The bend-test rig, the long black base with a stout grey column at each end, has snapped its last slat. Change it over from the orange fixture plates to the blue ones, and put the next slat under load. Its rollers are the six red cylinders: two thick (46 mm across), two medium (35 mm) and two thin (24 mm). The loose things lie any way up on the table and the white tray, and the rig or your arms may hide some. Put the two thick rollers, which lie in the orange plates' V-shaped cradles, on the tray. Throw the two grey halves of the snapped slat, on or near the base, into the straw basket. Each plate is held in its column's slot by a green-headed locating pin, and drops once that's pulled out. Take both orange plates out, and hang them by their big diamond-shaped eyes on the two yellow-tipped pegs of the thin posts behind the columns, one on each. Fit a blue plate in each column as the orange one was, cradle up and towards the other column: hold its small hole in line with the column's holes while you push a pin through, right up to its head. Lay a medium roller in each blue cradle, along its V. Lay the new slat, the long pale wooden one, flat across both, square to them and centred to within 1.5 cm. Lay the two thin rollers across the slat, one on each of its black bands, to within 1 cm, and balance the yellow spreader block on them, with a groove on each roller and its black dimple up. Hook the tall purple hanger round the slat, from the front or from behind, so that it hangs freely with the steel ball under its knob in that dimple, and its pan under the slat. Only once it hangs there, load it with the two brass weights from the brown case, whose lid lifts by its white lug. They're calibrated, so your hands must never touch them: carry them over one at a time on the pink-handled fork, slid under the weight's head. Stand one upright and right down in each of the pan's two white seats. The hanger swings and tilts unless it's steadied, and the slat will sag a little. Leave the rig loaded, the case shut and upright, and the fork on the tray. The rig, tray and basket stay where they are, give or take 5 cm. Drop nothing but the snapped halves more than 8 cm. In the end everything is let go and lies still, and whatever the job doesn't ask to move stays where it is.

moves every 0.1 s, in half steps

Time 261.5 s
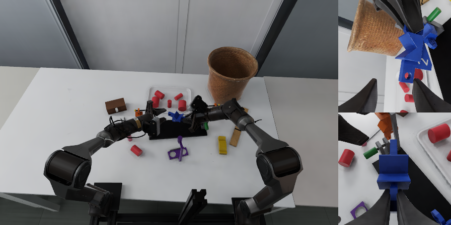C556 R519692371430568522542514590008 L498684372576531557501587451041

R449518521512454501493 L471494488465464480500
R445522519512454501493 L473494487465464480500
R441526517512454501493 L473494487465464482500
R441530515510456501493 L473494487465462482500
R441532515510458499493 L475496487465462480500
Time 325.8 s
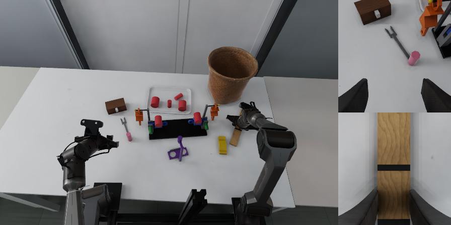C556 R599733386514594530590501456036 L436688346510574566599500485061

R489412485500488494490
R479386479504476492490
R465380476505462488490
R454388470505456488490
R448404465503452488490
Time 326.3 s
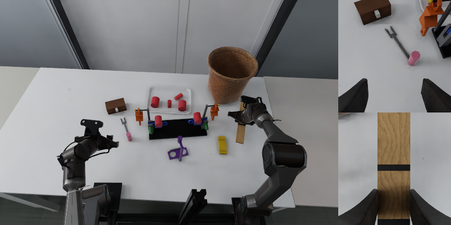C556 R594711381513592536597496475036 L436688346510574566599500485061

R444416463501452490490
R440424467501452490490
R436430471504452492490
R433438476504452492490
R431444480504450492490
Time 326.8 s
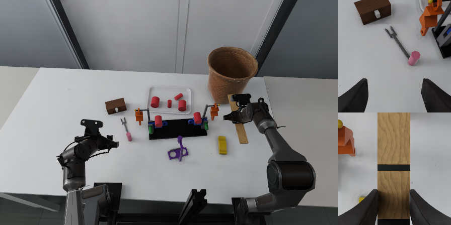C556 R582697375506591542599490509036 L436688346510574566599500485061

R429450482504450494490
R427450488506450494490
R424452494508450496490
R422456496508450496490
R422462498508450496490
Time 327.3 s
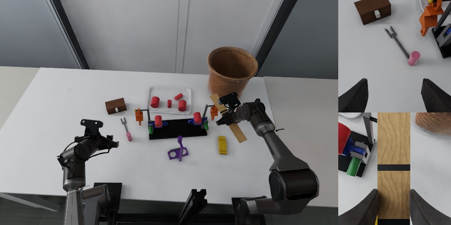C556 R568690372494590543589486542036 L436688346510574566599500485061

R420466498508452496490
R418472503508452496490
R418476505508452496490
R416484507508450496490
R416492509506450496490
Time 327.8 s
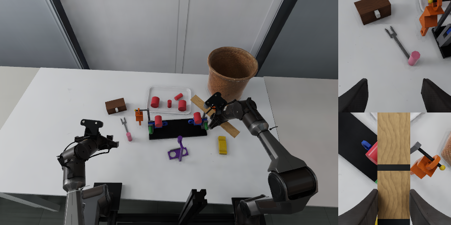C556 R552687372482589543569481570036 L436688346510574566599500485061

R414500511504450496490
R415502515504450496490
R415506517504450496490
R415508517504450494490
R415512517502450494490
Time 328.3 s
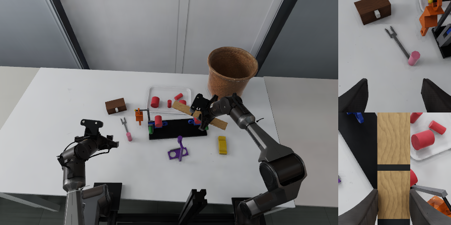C556 R536690375471589536540477589036 L436688346510574566599500485061

R415514519502452494490
R421516520500454494490
R429516518500458494490
R449510513500470496490
R459508510498474496490
